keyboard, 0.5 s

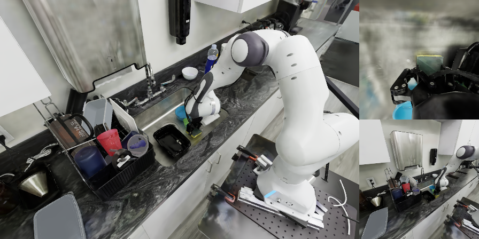R 91 910 743, -12 98 -13, -71 -18 -68, 67. Camera 782, 0 73 68, 100 0 0

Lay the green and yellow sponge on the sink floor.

> z21
